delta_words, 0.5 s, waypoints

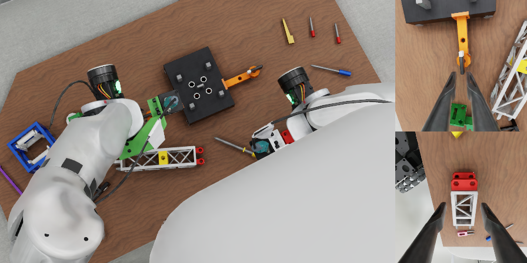R 162 746 128, 0 100 1, -43 -1 90, 40. L -86 741 154, 25 93 27, 32 18 -93, 13. Camera 817, 0 99 17, 100 0 0

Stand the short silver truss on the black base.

R left 1 down 32 near 1 tipnear 1 open 1 L away 1 close 1
